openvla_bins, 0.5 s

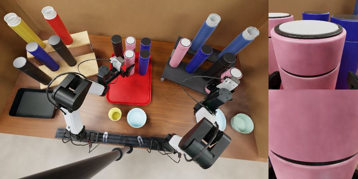R 485 -50 709, 66 -64 39, 74 63 -22, 63. L -37 -170 809, 71 -65 27, 71 66 -26, 79. Camera 866, 2 -34 -94

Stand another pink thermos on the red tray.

30 115 124 129 109 76 60 69 140 116 126 113 96 217
